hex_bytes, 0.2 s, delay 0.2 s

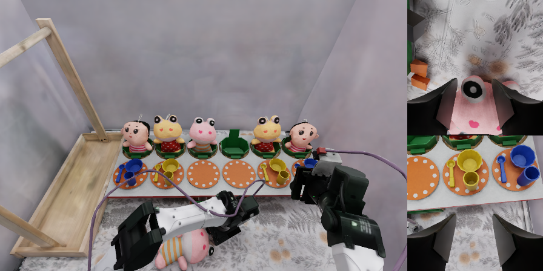R 326 554 336, 6 51 86, 100 0 -7, 54. L 45 776 273, -7 97 22, 45 23 -86, 53. Camera 810, 2 71 70, 100 -3 0

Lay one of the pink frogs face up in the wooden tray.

80080080080080080064E800800800800800800DE3
